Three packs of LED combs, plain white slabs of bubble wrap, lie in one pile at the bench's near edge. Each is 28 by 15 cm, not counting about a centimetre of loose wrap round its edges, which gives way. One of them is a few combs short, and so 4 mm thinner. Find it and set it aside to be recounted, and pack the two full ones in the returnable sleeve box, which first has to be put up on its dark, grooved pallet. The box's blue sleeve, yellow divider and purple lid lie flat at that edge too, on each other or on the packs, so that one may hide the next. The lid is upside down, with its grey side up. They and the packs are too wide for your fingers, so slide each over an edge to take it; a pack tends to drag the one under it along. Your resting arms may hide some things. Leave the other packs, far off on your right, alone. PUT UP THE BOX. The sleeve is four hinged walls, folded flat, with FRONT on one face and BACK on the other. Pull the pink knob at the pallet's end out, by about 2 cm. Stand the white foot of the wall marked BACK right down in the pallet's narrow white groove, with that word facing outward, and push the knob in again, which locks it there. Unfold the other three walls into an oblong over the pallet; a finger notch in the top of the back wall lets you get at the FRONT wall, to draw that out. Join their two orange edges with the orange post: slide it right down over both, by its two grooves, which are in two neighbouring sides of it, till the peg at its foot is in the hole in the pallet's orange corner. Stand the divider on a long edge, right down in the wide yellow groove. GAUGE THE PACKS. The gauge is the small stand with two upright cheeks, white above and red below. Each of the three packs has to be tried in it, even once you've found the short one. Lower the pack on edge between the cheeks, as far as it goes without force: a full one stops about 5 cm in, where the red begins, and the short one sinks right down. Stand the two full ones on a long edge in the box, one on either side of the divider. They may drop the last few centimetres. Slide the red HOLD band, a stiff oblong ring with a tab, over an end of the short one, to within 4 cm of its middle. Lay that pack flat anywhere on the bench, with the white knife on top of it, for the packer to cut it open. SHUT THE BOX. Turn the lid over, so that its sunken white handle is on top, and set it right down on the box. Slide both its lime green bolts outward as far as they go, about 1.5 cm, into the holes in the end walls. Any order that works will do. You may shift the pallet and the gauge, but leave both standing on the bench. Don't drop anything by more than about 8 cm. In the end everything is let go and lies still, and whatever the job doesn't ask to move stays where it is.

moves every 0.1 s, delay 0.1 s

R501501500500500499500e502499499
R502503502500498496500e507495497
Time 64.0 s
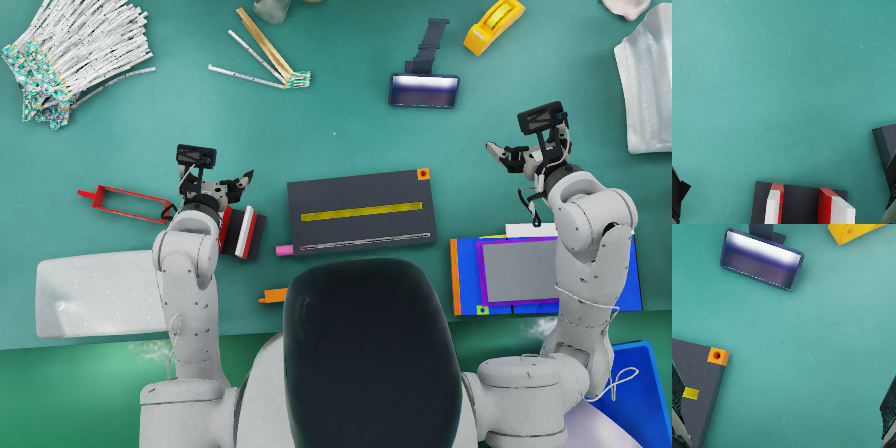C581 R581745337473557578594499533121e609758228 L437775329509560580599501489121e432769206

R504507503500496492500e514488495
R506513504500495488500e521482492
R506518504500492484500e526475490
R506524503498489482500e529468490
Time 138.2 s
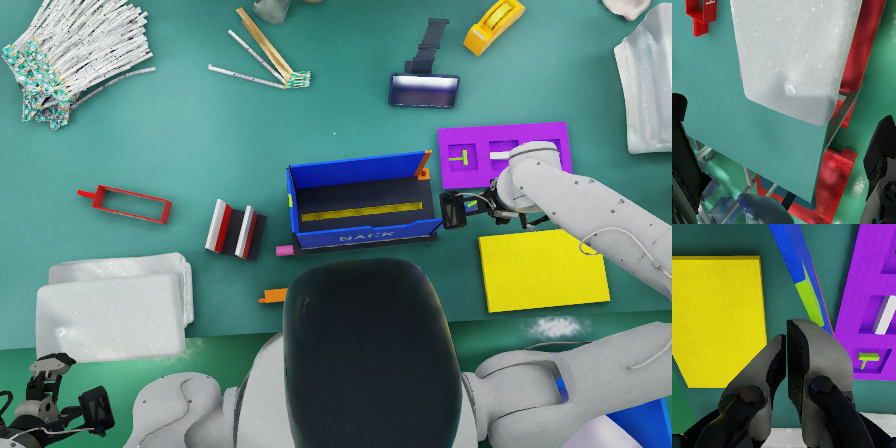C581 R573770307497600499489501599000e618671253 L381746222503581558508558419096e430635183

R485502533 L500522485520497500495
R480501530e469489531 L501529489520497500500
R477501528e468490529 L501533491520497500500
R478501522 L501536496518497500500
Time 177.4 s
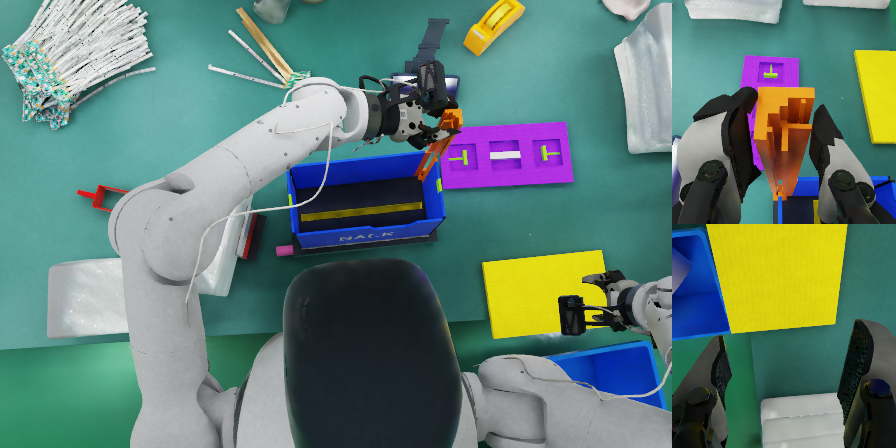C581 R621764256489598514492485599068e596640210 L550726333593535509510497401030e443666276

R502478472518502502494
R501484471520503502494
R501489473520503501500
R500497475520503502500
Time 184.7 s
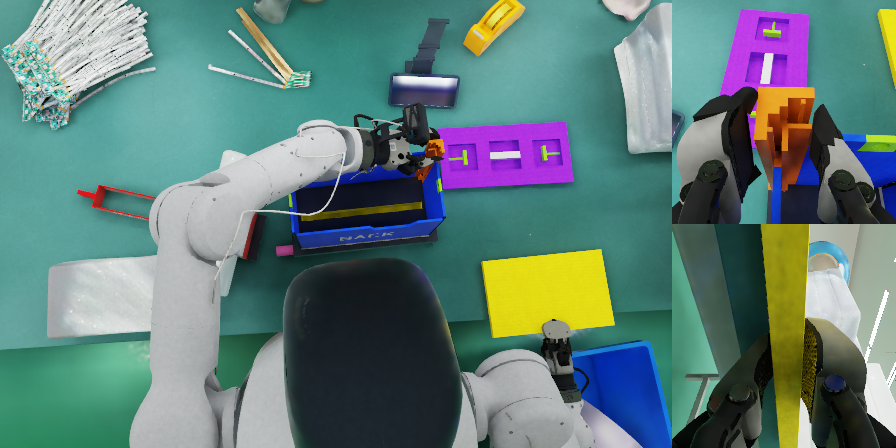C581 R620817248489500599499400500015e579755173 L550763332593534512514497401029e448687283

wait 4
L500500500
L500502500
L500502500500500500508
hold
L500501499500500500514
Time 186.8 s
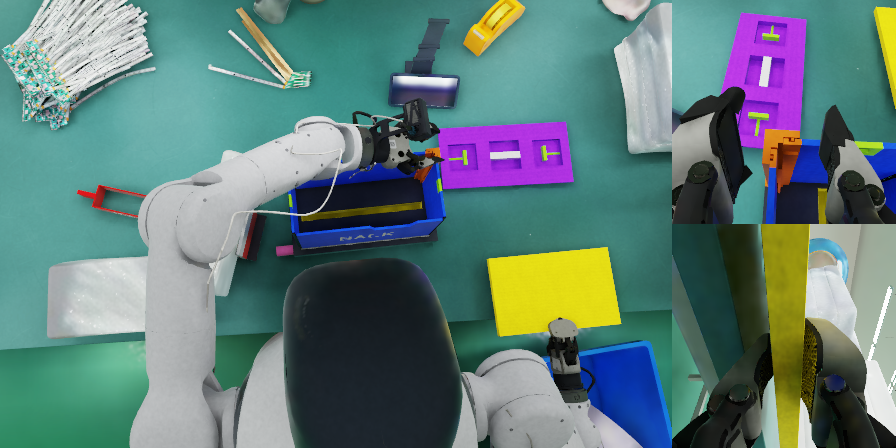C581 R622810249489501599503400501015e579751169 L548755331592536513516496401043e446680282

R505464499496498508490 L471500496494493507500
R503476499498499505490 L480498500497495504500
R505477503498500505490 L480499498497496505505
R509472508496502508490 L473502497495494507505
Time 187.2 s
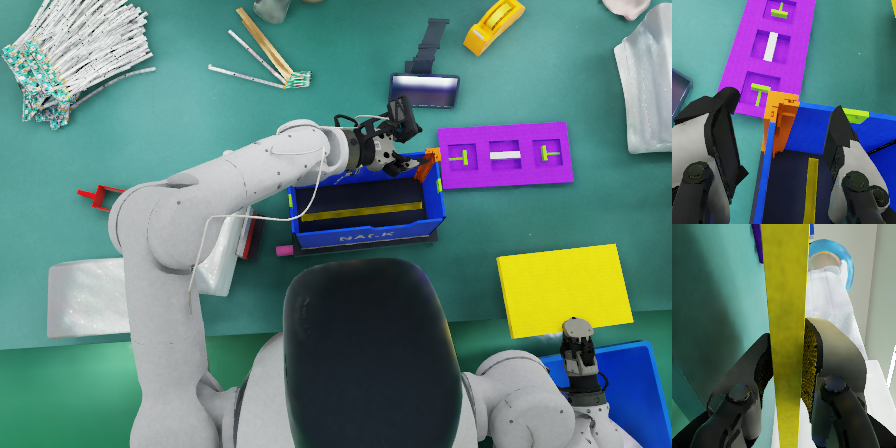C581 R624799250487504599513401506015e580742161 L539754330588544518524490403048e440671279

R511465510495502508490 L468502497494492508500
R506476507497500505490 L478500498496494505500
R506478510496501504490 L479500497496495505506
R510474515494503507490e510475491 L472502496495493506506
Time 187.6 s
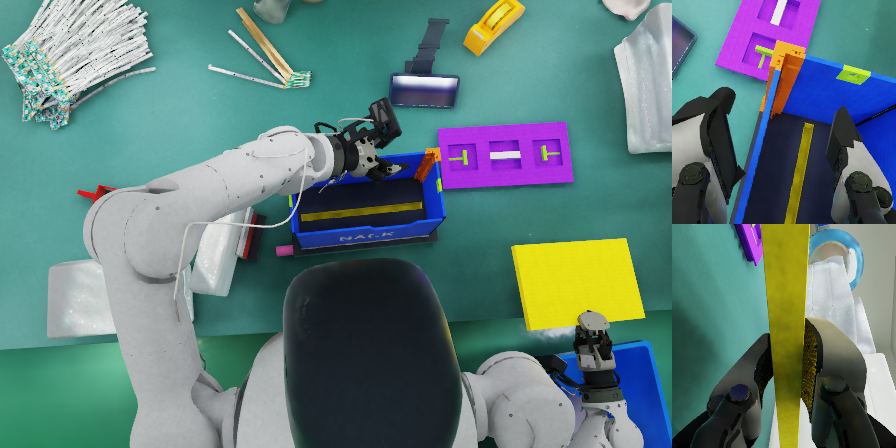C581 R628787254490511599525404513015e581733157 L528756327582554521534485407054e435664275

R510467518495502507490e513472491 L468501496495492507500
R505479512496500505490 L478500497497495505500
R505480514495501505490 L478500497497494505506
R508477519492503507490 L471502495495492507506
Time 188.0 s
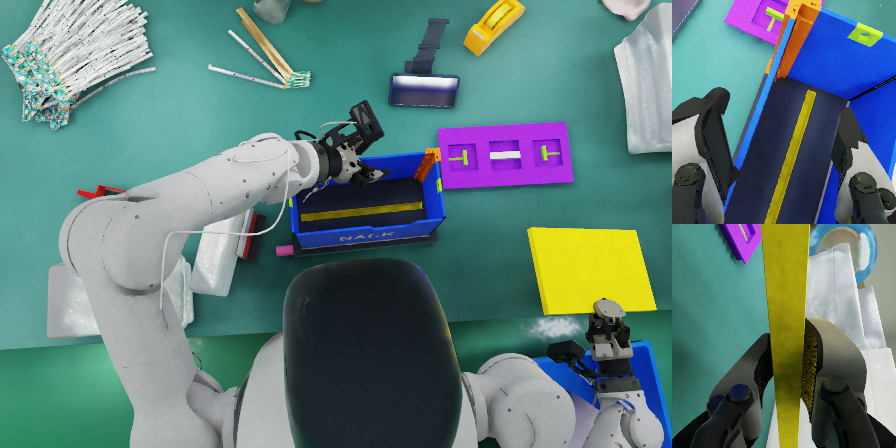C581 R631778260492517598535408519015e585725155 L518757325575561525544482412059e431659271

R507471524492502507490 L467501493494492508500
R503480515495501504490 L479499497497495505500
R501481516494501504490 L477500496497494505505e488492491
R503480521490502506490 L469502493494492507505e485489488
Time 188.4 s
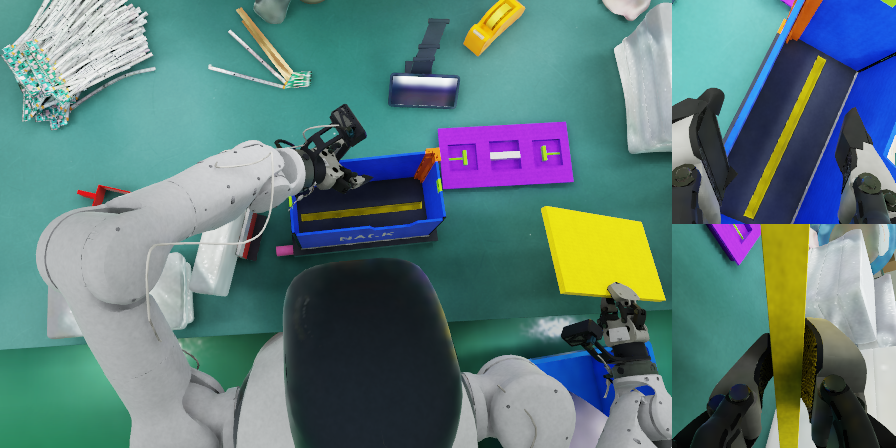C581 R634769267494527596545415527015e589718154 L507758322566570527554481418064e428654266

R500475525491501505490 L467501493494491507500
R496477524490500505490 L467500494495491508506
R494477524488500505490 L465501491494491508506
R493477524489500503490 L467500492495491507500
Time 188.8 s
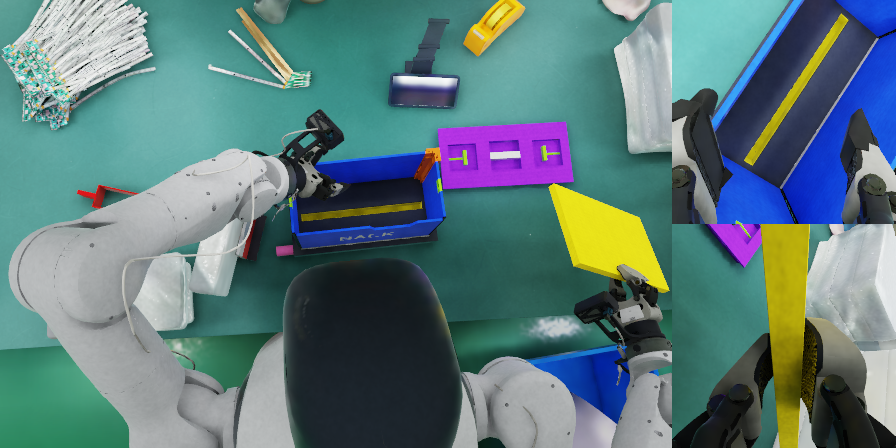C581 R633760277494542590553425539015e595712156 L493760318555579528566480428071e424649261

R488477522489498502490e522479509 L467500492495491507506
R483476521487497502490e525476511 L465500491494491508505
R482478519487496501490 L466500492495491508500
R479477517489495499490 L469499492495491507500
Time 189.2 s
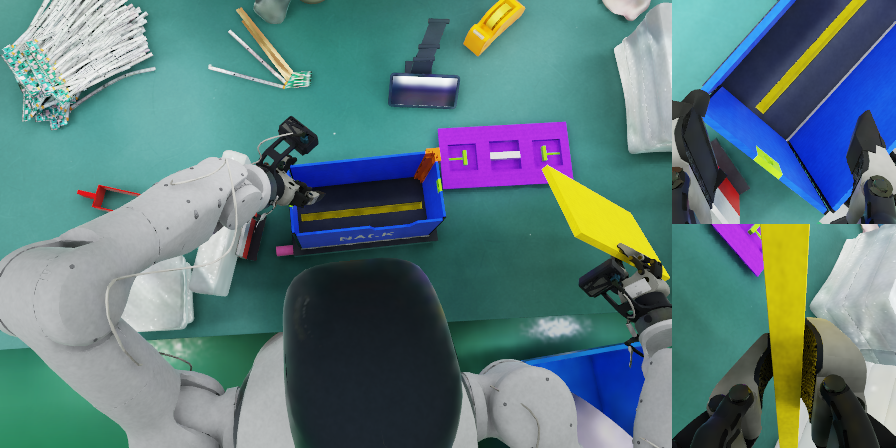C581 R627751284490558581555435553015e603704160 L480761314542587527577482439076e422645255

R478476516489495498490 L469500491495491507500
R476474516489495498490e522462519 L468500491495491507500
R484483511493496499490e514465515 L479499494497494504500
R483487508493496498490 L480498495497494504500
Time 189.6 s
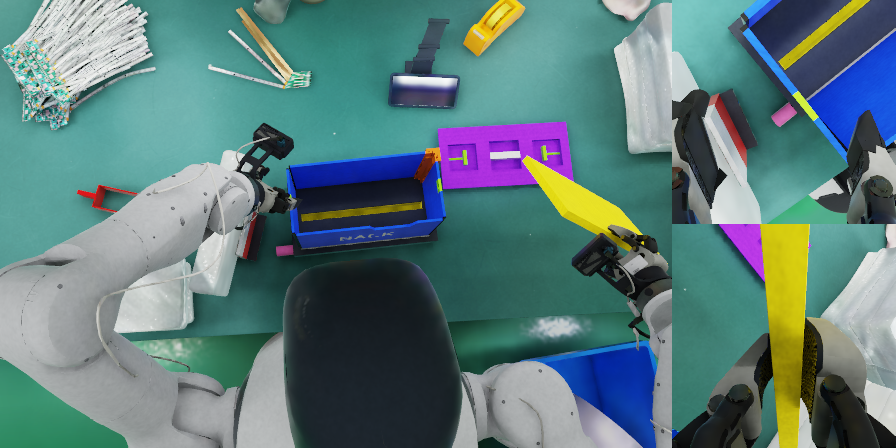C581 R618742289487568572550442564015e610694166 L469761310532592525585485449076e421641251

R479482508492496499490 L473499492495493506500
R473477511492494498490 L469499491495492507500
R483484508494496498490e504468516 L479499494497494504500
R481485507494496498490e500465516 L479499493497494504500e494497492
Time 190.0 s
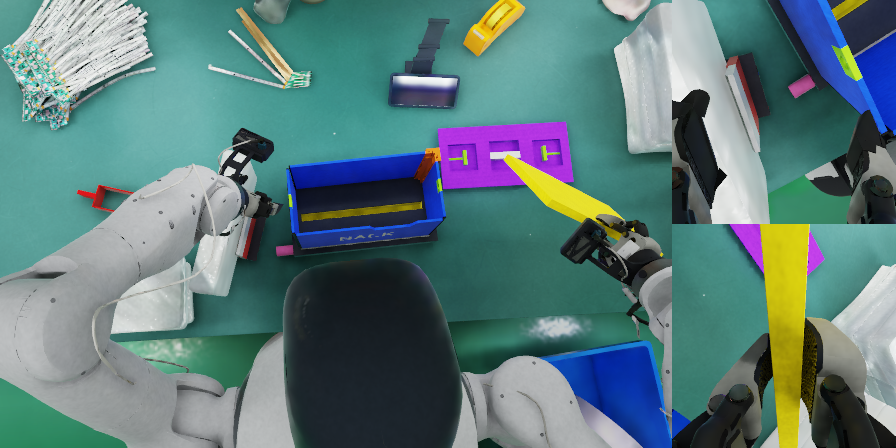C581 R611735292485574565547447571015e613684172 L459762307523595521590488457076e420640247

R477483506493497498490 L473499491496492506500
R473480507493496498490 L470498490495491507500
R481487505494496498490 L480498493496494504500
R481489506494497498490e495470518 L479498493497494504500
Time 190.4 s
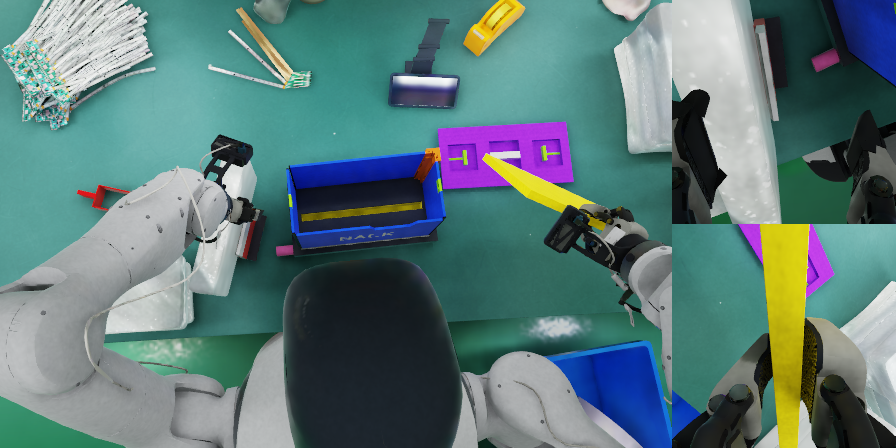C581 R600728294483581556541454579015e613670180 L449762302513598517595493468076e419638244

R475486507493498499490e491464522 L473499490496492506500
R472484508492497498490 L470499489495491507500
R482489506495498498490 L480498493497494505500
R480492507494498497490 L492498498499497502500
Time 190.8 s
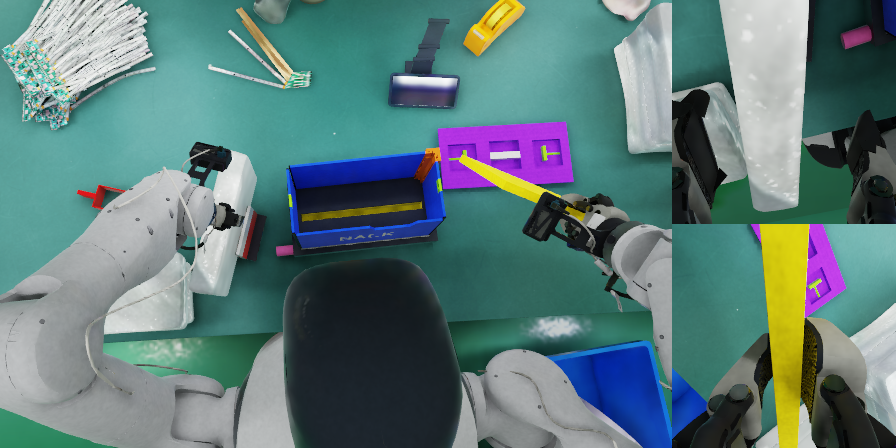C581 R589722296482586548538461584015e609658188 L439762298504599512598499478076e420637242

R474492508492499497490 L498499500
R469491511492498497490
R481494508494498498490
R480497508494498497490
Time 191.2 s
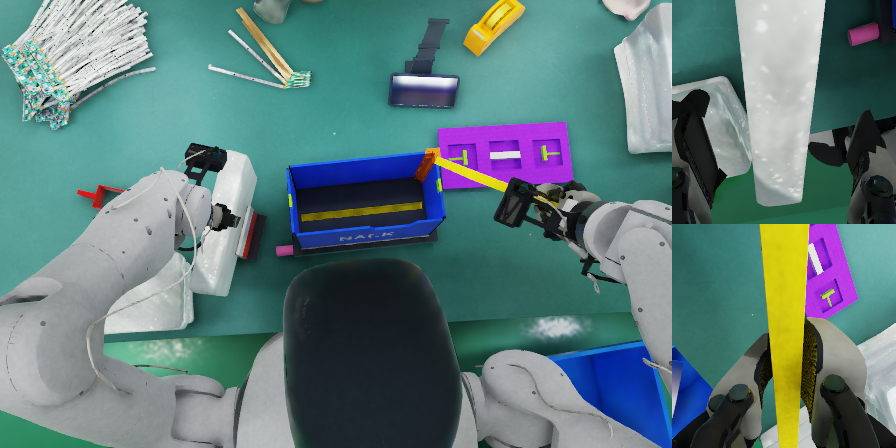C581 R578719298483590539534468588015e603648198 L438761298503599511598499479076e420637242

R472497510492498497490
R468497512492497496490
R480499509494498496490e488487526
R479501508494498496490e490490527
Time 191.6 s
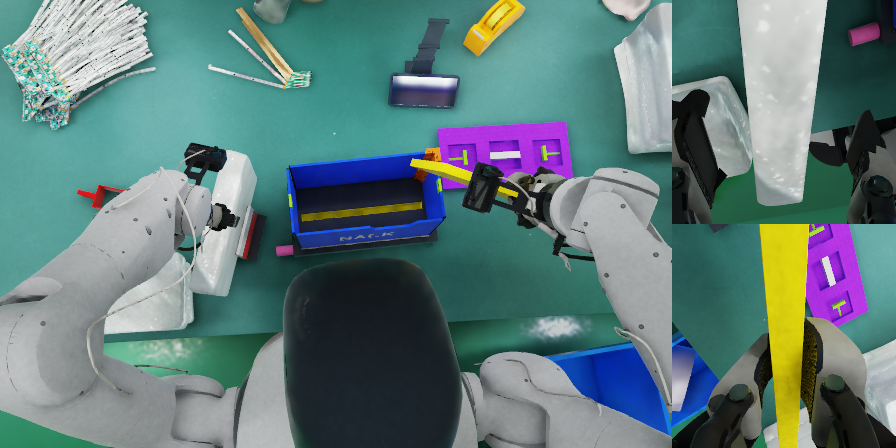C581 R568718300485594530531475592015e596640207 L438761298503599511598499479076e420637242

R470502511494497498490
R466503513493495497490
R478502509495497497490
R477503508495497496490
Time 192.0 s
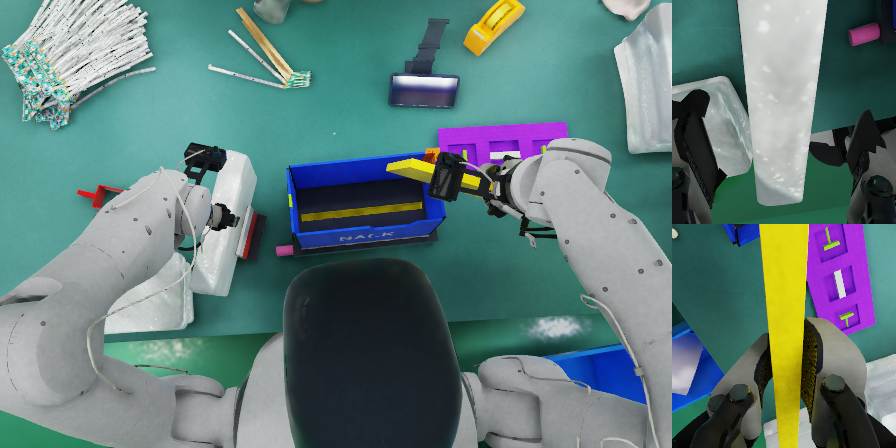C581 R555719304488597521525483595015e588636220 L438761298503599511598499479076e420637242

R471504509494495496490e488497532
R466505511494494496490e488499537
R475503509496496499490
R476503508496496498490
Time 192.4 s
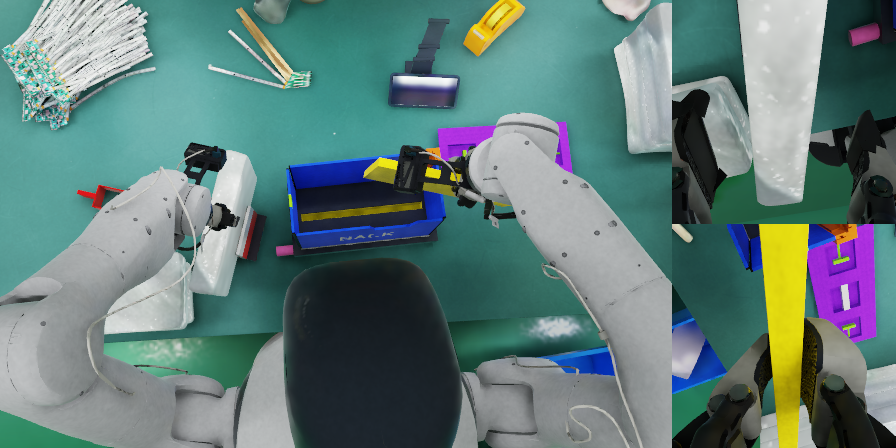C581 R545720306491599513519489598015e582635230 L438761298503599511598499479076e420637242

R471504508495494497490
R465505510495493496490e484505534
R476503508497495497490e497507528
R473502507497494499490
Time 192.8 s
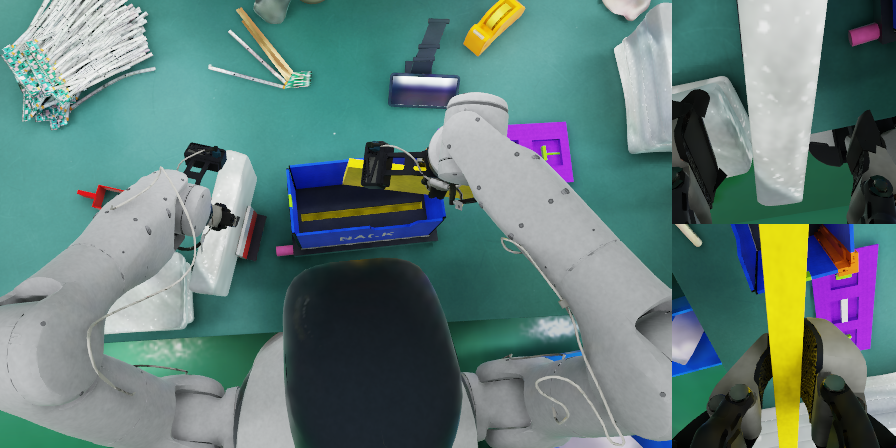C581 R533722308495600506509494599015e574635241 L438761298503599511598499479076e420637242

R469501508497493498490
R464502509497492497490
R475502507498494497490e492510526
R475502508498493497490e495513528
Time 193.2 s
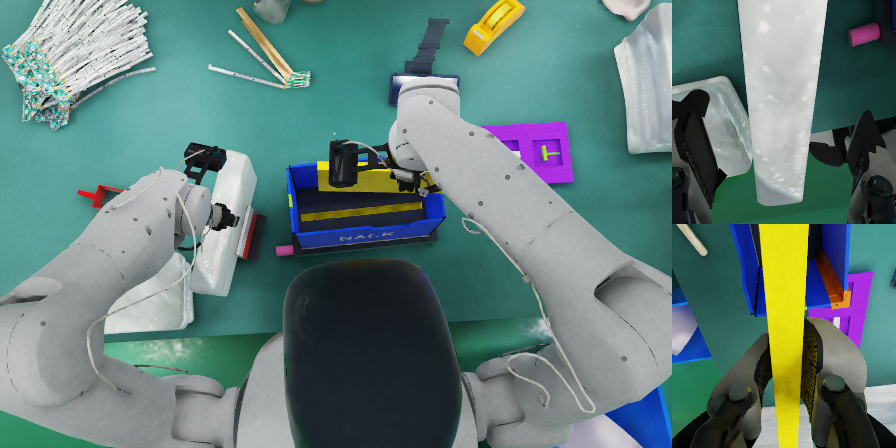C581 R521722310499600502499498600015e567638249 L438761298503599511598499479076e420637242

R468501509498492498490
R466501509498491498490
R480513506499495498490
R493524504e503512518
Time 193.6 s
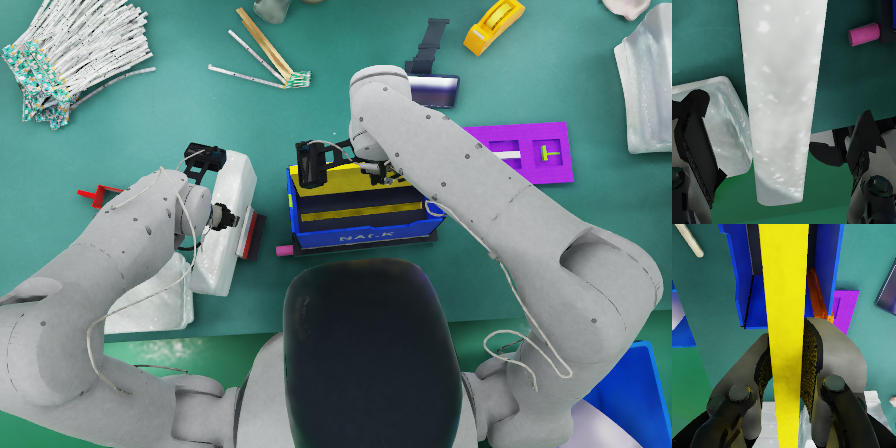C581 R510724313502600500489500599015e563642258 L438761298503599511598499479076e420637242

R500532500e510513519
R499534498
R500536499
R501537500
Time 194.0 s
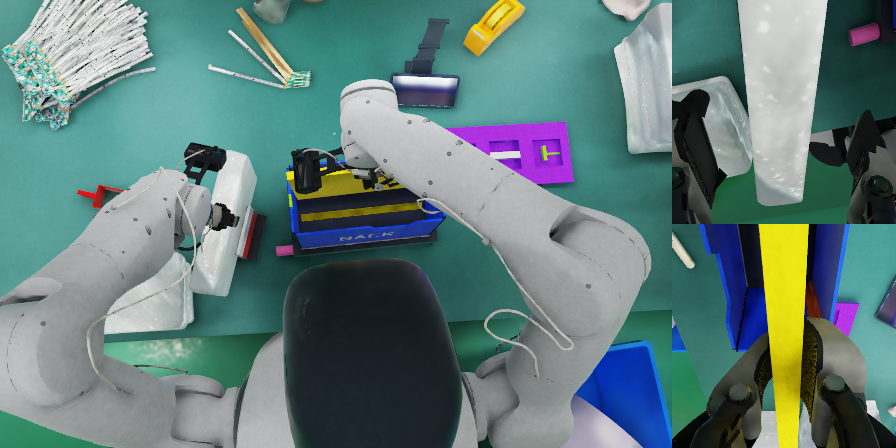C581 R509737313502600501489499599015e563646264 L438761298503599511598499479076e420637242

R502537499499500499490
R502537499
R501537500e498515517
R502534499499500498490
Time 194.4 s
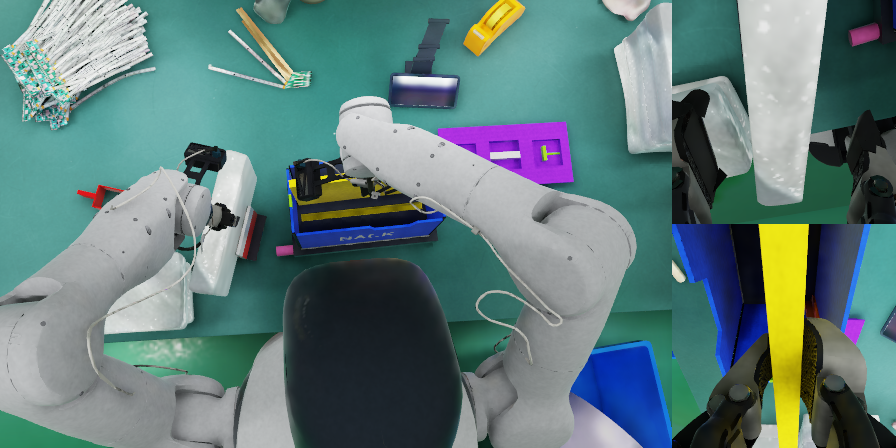C581 R510751313503600501489500599015e561650269 L438761298503599511598499479076e420637242

R501522498
R501518500
R501518502
R502518500
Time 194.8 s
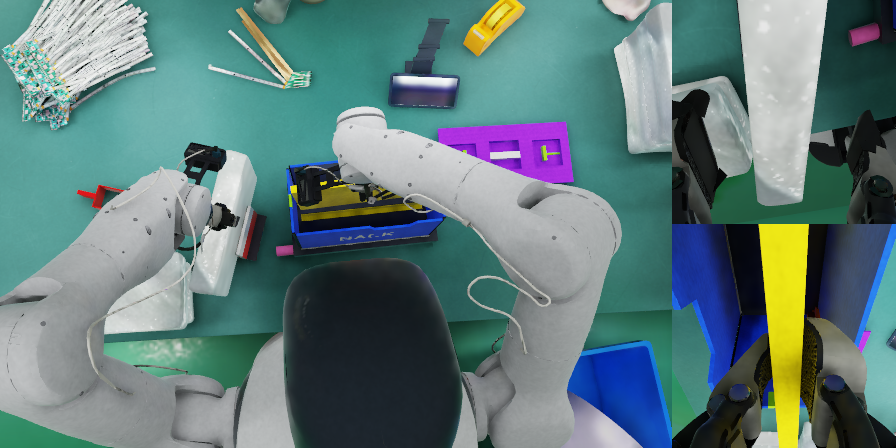C581 R509760313504600500488500599015e560654272 L438761298503599511598499479076e420637242

R502515500
R501512500
R501510501
R501508501
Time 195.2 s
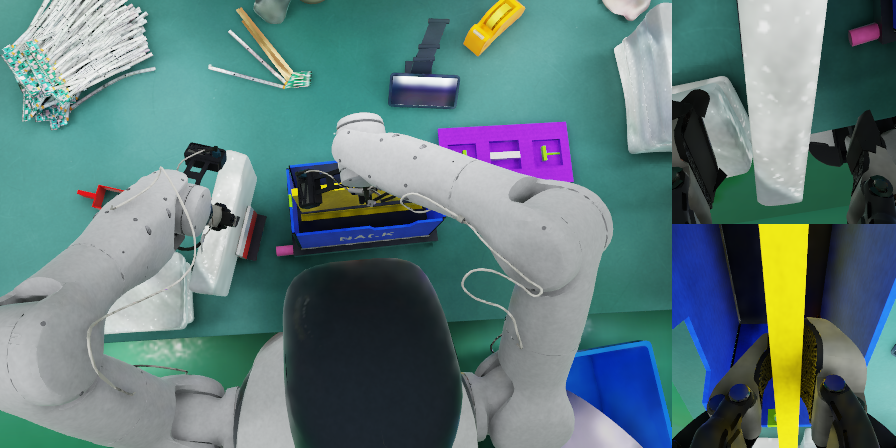C581 R509764313504600500488501599015e559656274 L438761298503599511598499479076e420637242

R502507501
R502506501
R502507501
R501507501501501499490
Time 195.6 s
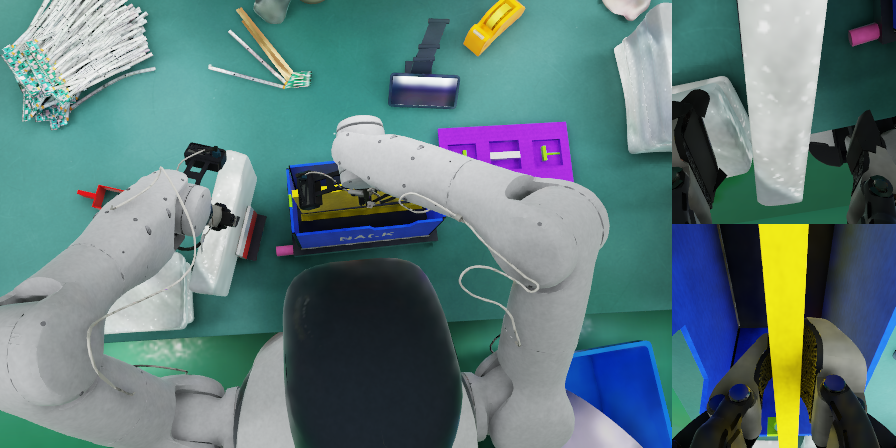C581 R509767313504600500488501599015e559658275 L438761298503599511598499479076e420637242

R501504501
R501502501
R502501502
R502501502
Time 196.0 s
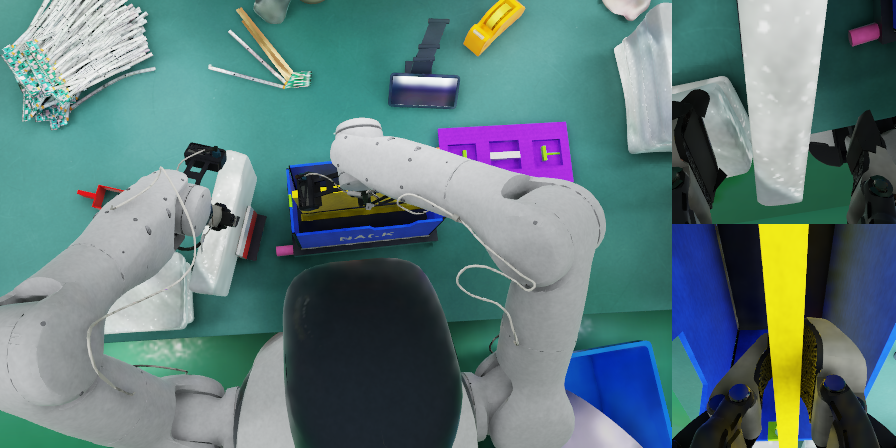C581 R509768313504600500488500599015e558658275 L438761298503599511598499479076e420637242

R501500502
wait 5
R501504496
R501508492500500499490
R501510488
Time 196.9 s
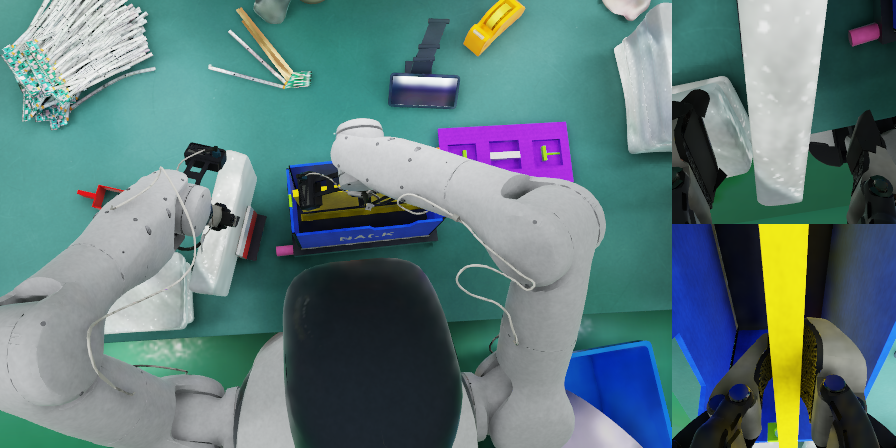C581 R510769312505600501489500599015e558658275 L438761298503599511598499479076e420637242

R501510489500500499490
R501506493
R500506497
R500507499
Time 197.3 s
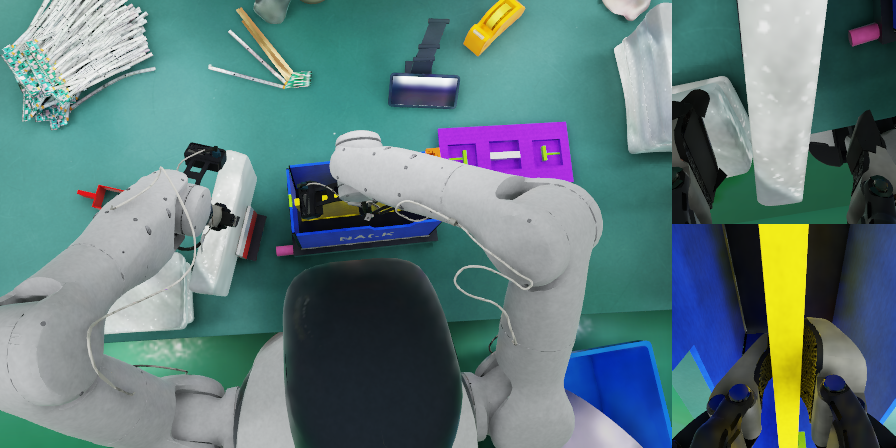C581 R510772309506600501490500599015e557658276 L438761298503599511598499479076e420637242

R500506497
R500504496
R500503495
R500503495
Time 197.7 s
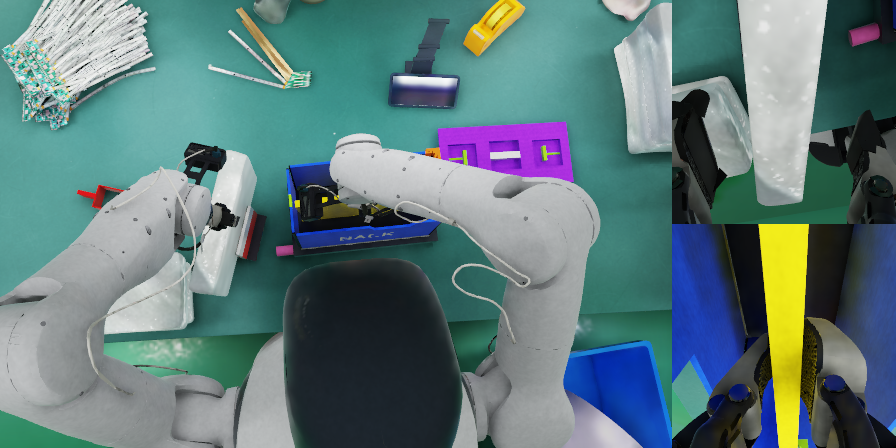C581 R510774309506600501490499599015e557659276 L438761298503599511598499479076e420637242

R500503497
R499504499
R498504500
R498504501
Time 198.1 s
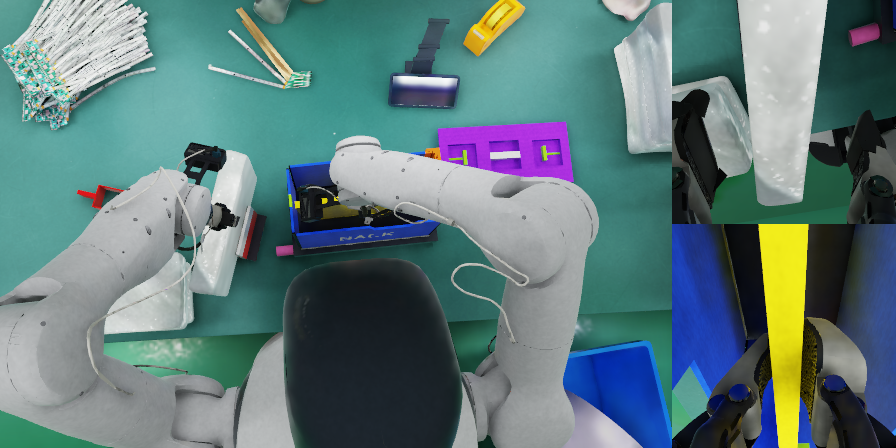C581 R510775309506600501490499599015e557660276 L438761298503599511598499479076e420637242

R498502500
R499501500
hold
hold
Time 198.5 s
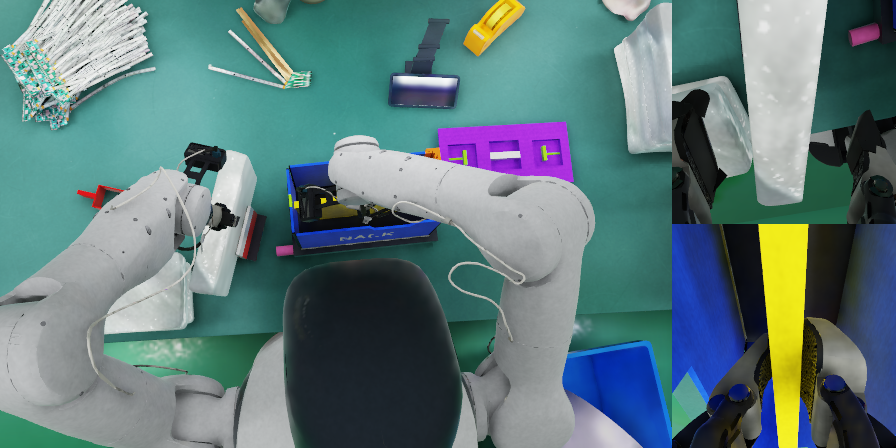C581 R510776309506600501490500599015e556660277 L438761298503599511598499479076e420637243

R497501500 L500515498500500500493
R495502500500499501490 L500527498500500500493
R495502500 L499529494498500500495
R498502500500500502490 L499524495
R500503500500500503490 L499520497
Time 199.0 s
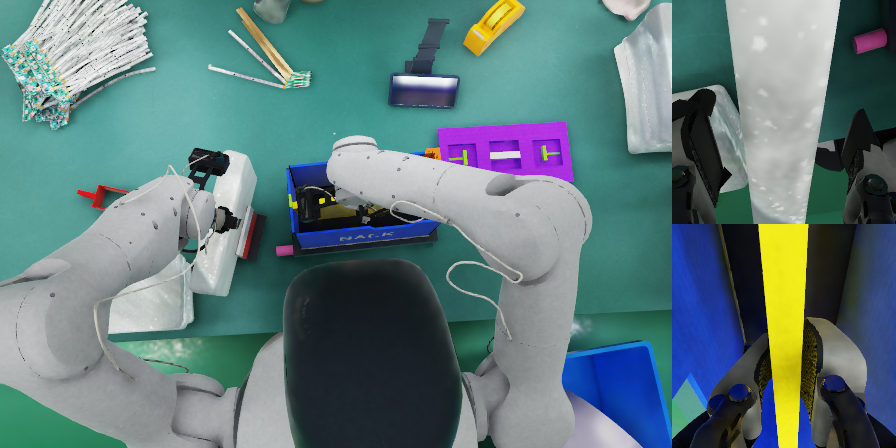C581 R509776309505600501489500599015e556661277 L438771298504599511598499479070e420640248

R501503500500500503490 L499515498
R502504500500500503490 L500509499500500500460
R503505500500500503490 L500505500500500501460
R503507499 L500502500500501501468
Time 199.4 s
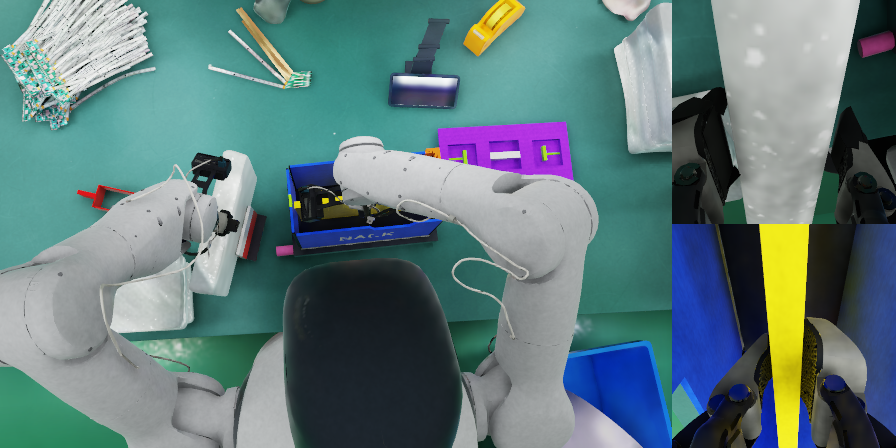C581 R510778309501600501489499599015e558661278 L438775297503599511598499479047e420643252

R502507499 L499501500500500500479
R502507499499500501490 L499501501500500500479
R501504499 L498501501500500500480
R501504499
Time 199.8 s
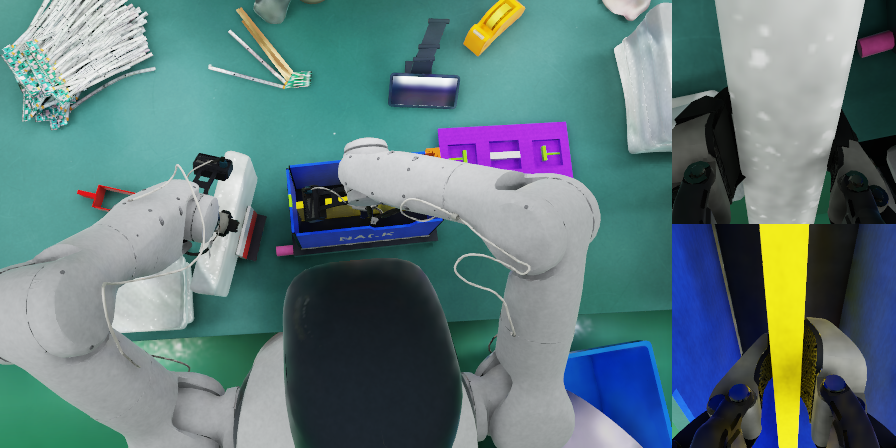C581 R511780309500600501489499599015e559663279 L438775297504599511598499479046e420643252

R501505499
R502506499500500501490
R502506499
R502504499
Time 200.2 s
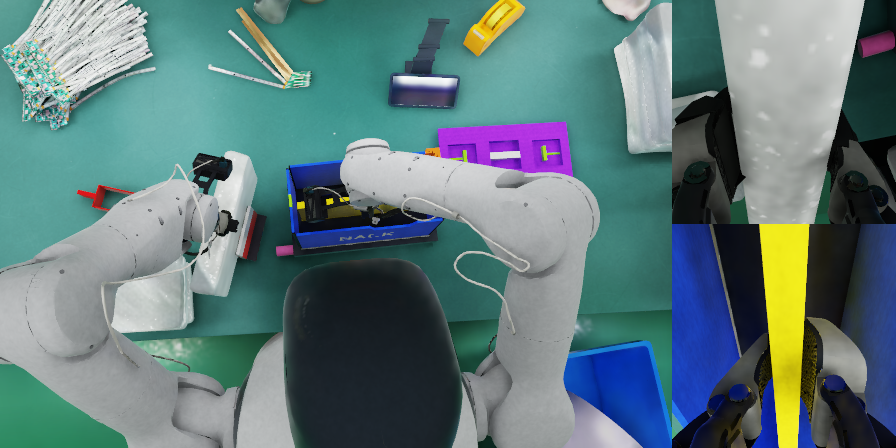C581 R511782309499600501489499599015e559663279 L438775297504599511598499479046e420643252

R501503498
R501503498
R501503498
R501503498
R501503498
R501503498
R501503498
R501503498
R501503498
R501503498
R501503498
R501503498
R501502498499500500520
R501501498499500500520
R501500498500500500516 L501491500
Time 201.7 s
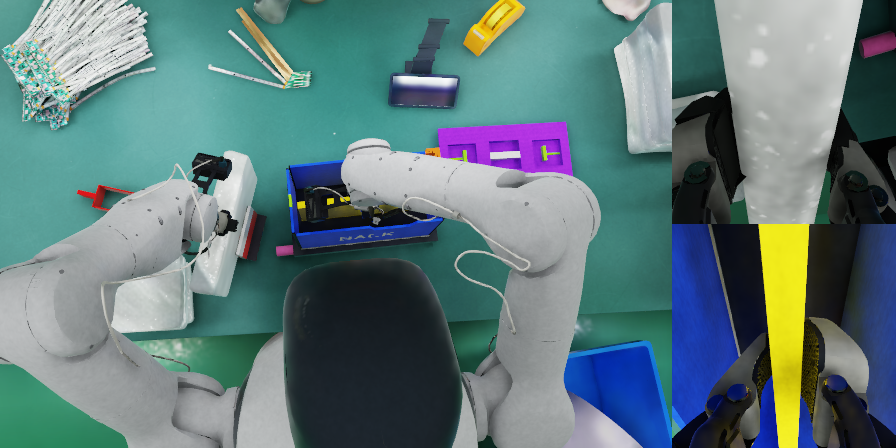C581 R511782309499600500489499599031e560663279 L438775297503599511598499479046e420642251

L501483500
R500477500 L502466501
R500454501 L504455501
R500446506502500503500 L509450509503504499490
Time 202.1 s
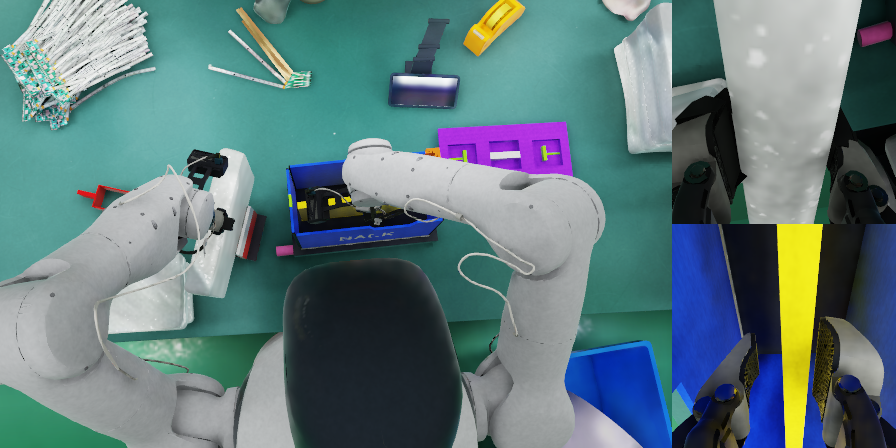C581 R512777308500600500489500599034e561661278 L437766297502600510598500479046e420639246

R503450508502500505500 L513451515504507499490
R509465510503501507510 L517457519504509500490
R512477514504502508510 L518465520504511501490
R515484513503502508506 L519469520503511500490
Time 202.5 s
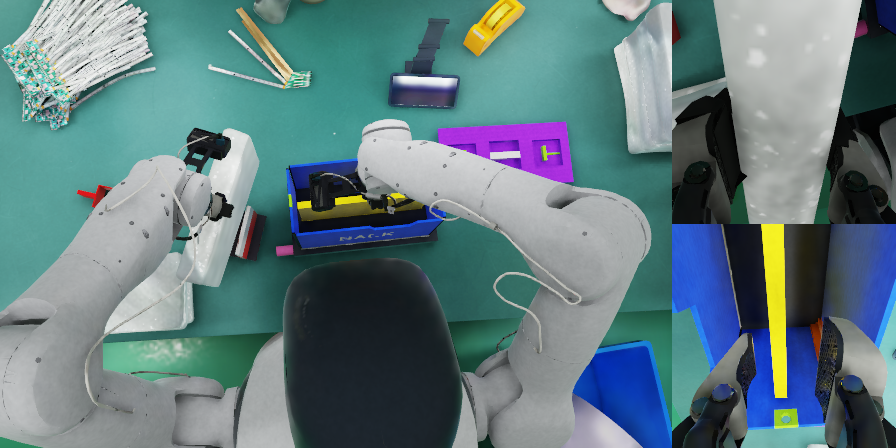C581 R514760312491600503490496599042e571653271 L442748303503599513595501468046e422634236

R510489509502501506500 L514479514502507500490
R512491509502501507509 L517480513502508500490
R515491512503501510509 L522478512502512501490
R520490516504502511505 L526473518503513501490
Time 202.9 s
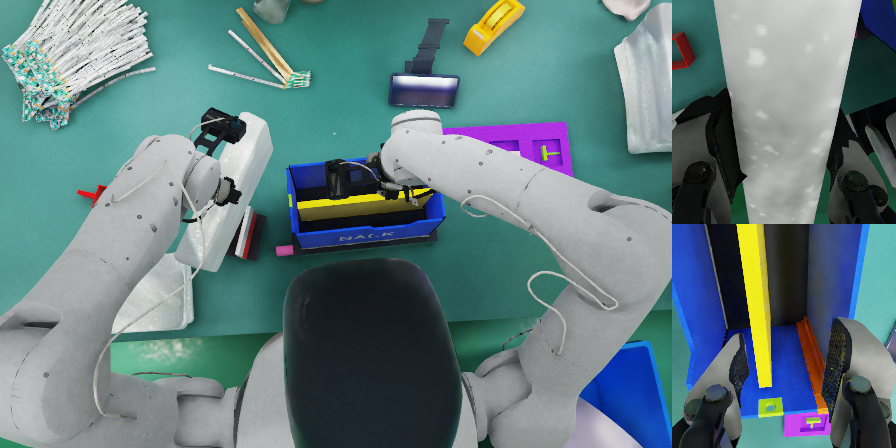C581 R519756318480598507491491599051e581653268 L448739308504599514590503457046e425633236

R513493510503502507500 L518482511502509501490
R513493510503502508509 L522486510501510501490
R517491513504501511509 L528485509500513501490
R521490514504502512506 L531483512501513501490
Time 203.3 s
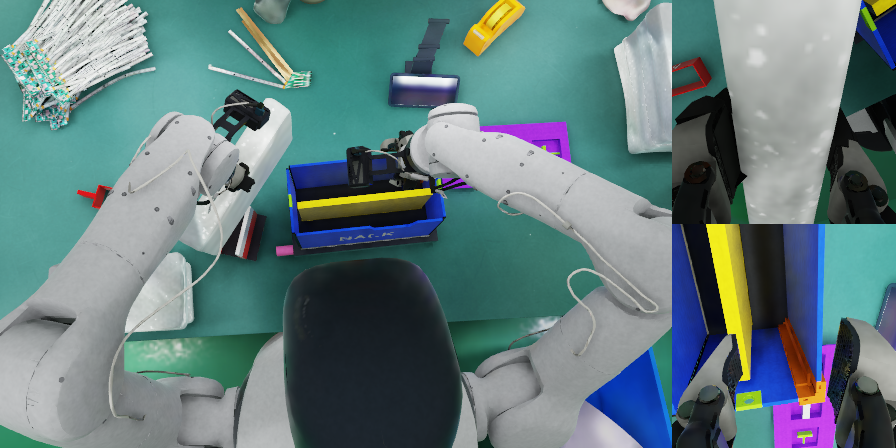C581 R525754323468594512494485599059e593657265 L456732313504599515583505444046e429633238

R520490514505502512509 L532487509500514501490
R521489515505502513509 L537490506499516501490
R519490513504503511506 L533492505499513501490
R520490513505503512509 L533495504498513501490
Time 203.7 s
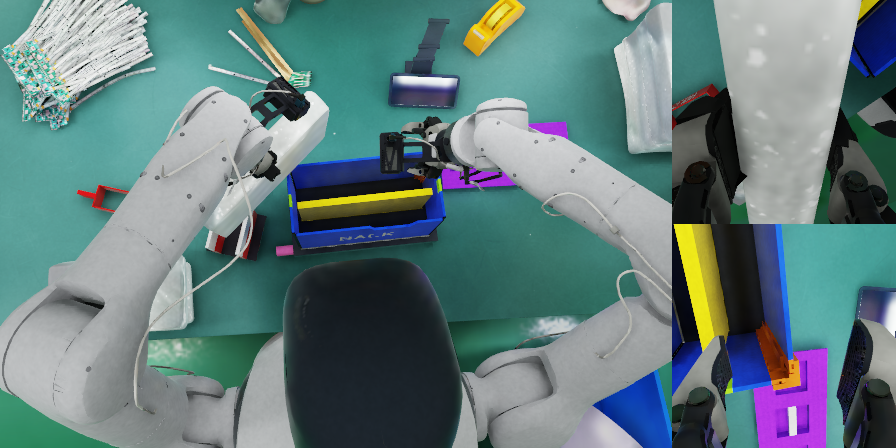C581 R533750329454587519500479598068e607663260 L468728317504599513571506430046e434634243

R521488514506502513508 L536497502497516501490
R520491512504503511505e522516486 L533498501498514500490
R520490512505503511509 L533499500498513499490
R522488512506502512509 L536500499498515500490
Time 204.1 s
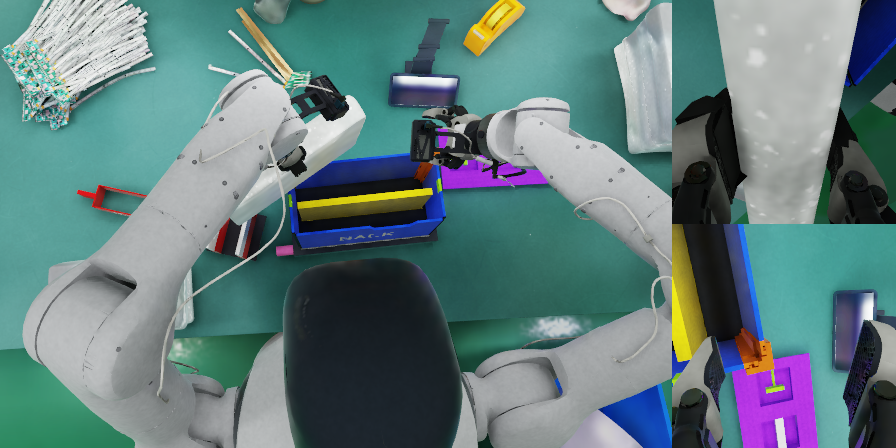C581 R540746334441577525505472596079e616671255 L479727318505599509556504417046e440636248

R521490511505503511506 L533500498498513500490
R521490510505503511500 L533500498498513499490e510510514
R524489510506503513500 L536500498497515499490e512512516
R522491510505503511500 L533500496497513498490
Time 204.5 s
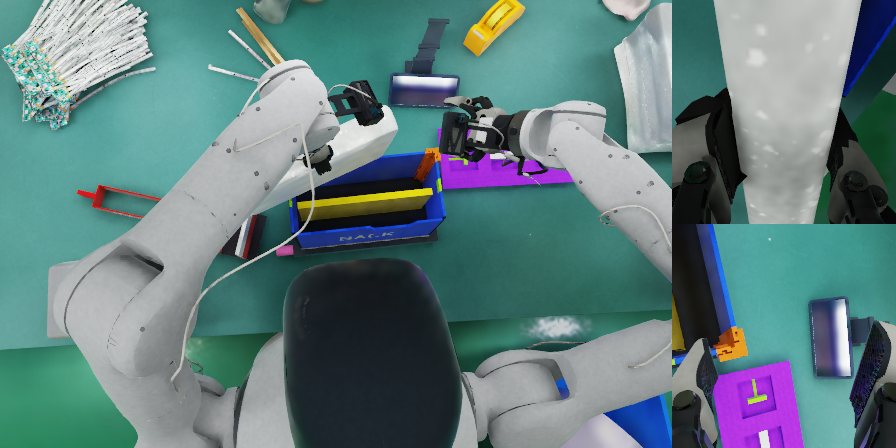C581 R548742339430563533513466593084e623678250 L492727318507600504539502408046e445640253

R521491508504503510500 L531499497499513498490
R520490507505502510500 L530497498499513498490
R520490507505503510500 L530496498499512498490
R514493504503502507500e503505494 L520497498499508498490
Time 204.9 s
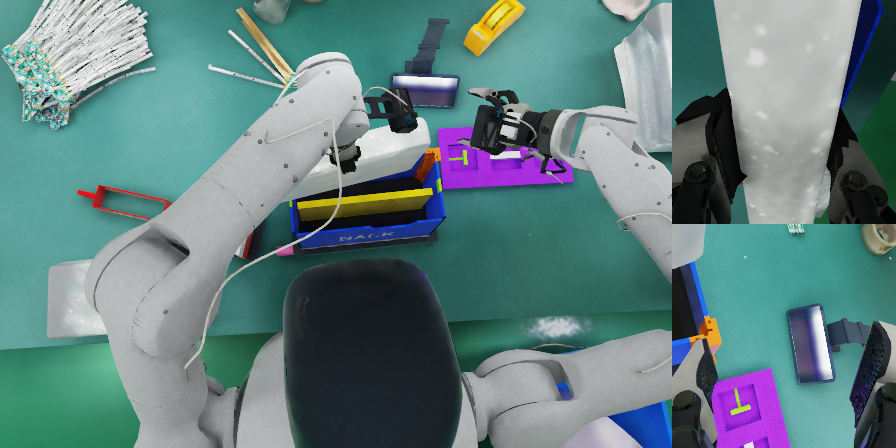C581 R555739342424553538520463591084e627685246 L502726318509600502525500403046e449643257

R512494503503501505500e502502495 L515500498500506498490
R512494504503501504500 L512503499500505499490
R511493504503502505500 L513503498499505499490e500507508
R509495502502502504500 L511502498499504499490e498507508
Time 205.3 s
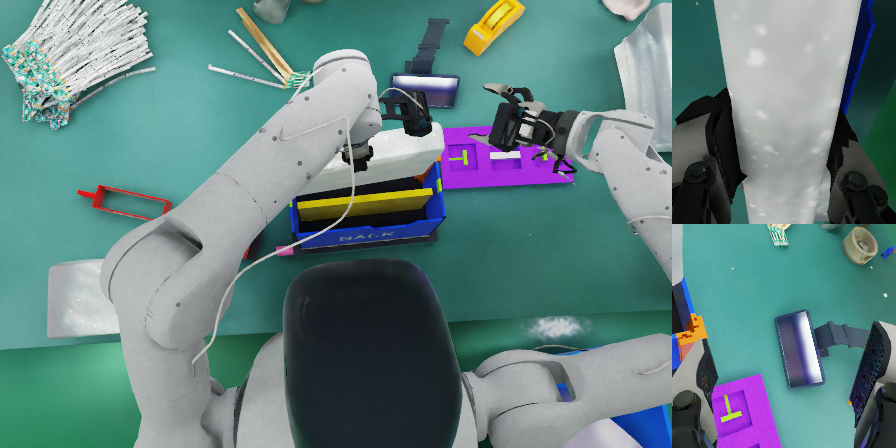C581 R560736343420544541525462589084e629687243 L507727319509600501517500401046e451645260

R508496502502501504500 L510501498500503498490
R507496502502501503500 L508501498500503498490
R507497502501501503500 L508501498500503499490
R506496502502501503500e500498499 L508501498499503499490
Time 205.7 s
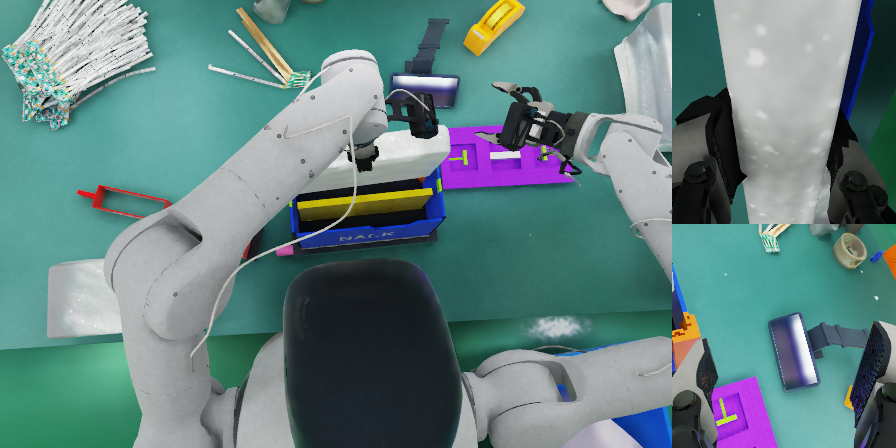C581 R562735344419540543527461588084e630689242 L509728319510599501514500401046e451647261

R506496502502501502500e500497500 L508501498500504499490e497505506
R504497501 L506501498e495505506
R502497501 L505499496
L503499497
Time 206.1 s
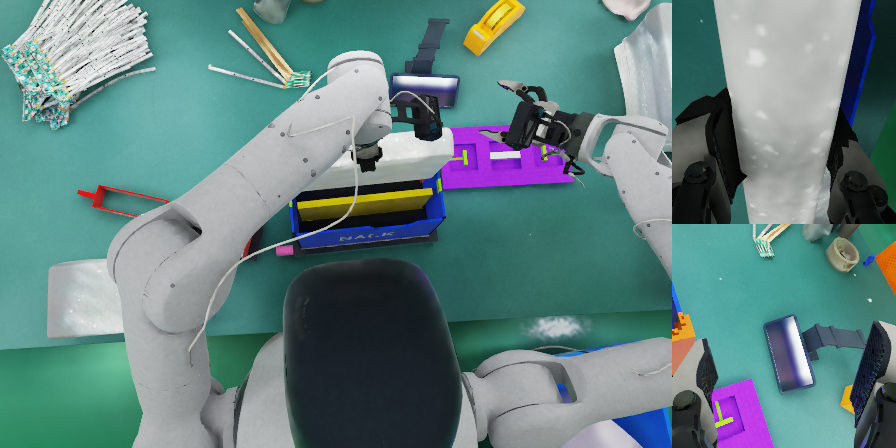C581 R564735344418537544529461587084e630688242 L511729319510599501511500401046e451648263

L502498498
L502499498
L502499497
L502499498
L502499498
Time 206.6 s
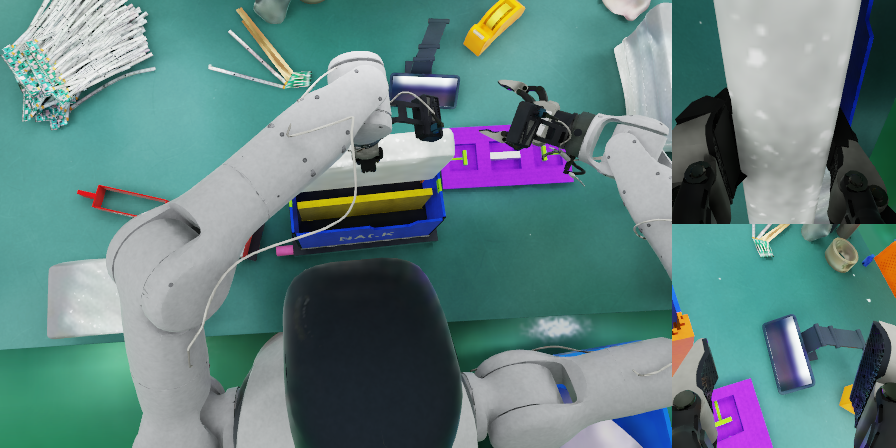C581 R564734344418537544529460587084e630688242 L511729319511599501511500401046e450648263

hold
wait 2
L499508500
L497517500
L495523500
